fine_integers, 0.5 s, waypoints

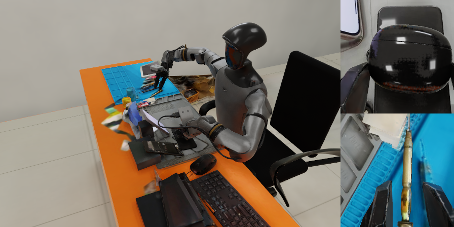R 192 -413 38, 48 31 -82, 50 -86 -3, 24. L 212 -28 40, -6 -70 -71, -100 7 1, 58. Camera 552 701 723, -29 -75 -59, -93 36 0
19176,-41304,3755,-27426,-7265,-8426,2384,21156,-2835,3965,16967,-18137,6829,5835

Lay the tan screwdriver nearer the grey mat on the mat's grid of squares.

20043,-41117,3526,-27670,-7024,-8647,2036,20733,-2693,2406,16944,-18145,6833,4834
